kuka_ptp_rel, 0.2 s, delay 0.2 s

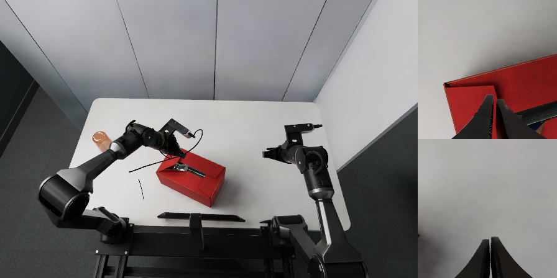R joints 4 53 -51 0 61 0, 229 -289 257, 53 4 -85, 7 -100 0, 0. L joints -32 83 -59 -14 46 11, 273 89 186, 28 -34 -90, -59 -80 12, 0. Camera -158 -40 978, 51 1 -86, 2 -100 0

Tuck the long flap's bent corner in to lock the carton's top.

L: PTP_REL {A1 -0.59, A2 -4.70, A3 3.67, A4 -0.24, A5 0.03, A6 0.49}
